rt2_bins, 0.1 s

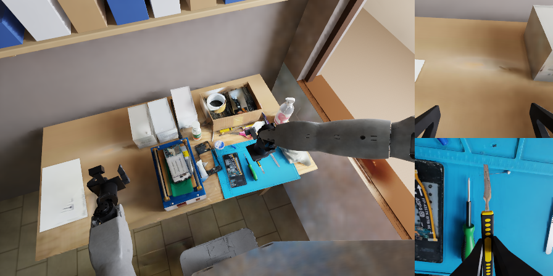R 432 -265 68, 3 2 -100, 7 -100 -2, 11. L 549 338 121, 89 6 -44, 7 -100 0, 89. Base. Head -18 62. Camera 178 37 915, 43 -14 -89, -32 -95 -1

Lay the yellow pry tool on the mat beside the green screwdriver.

0 116 128 121 129 132 124 241 128 128 128 128 128 128 2 128 128 128 128 128
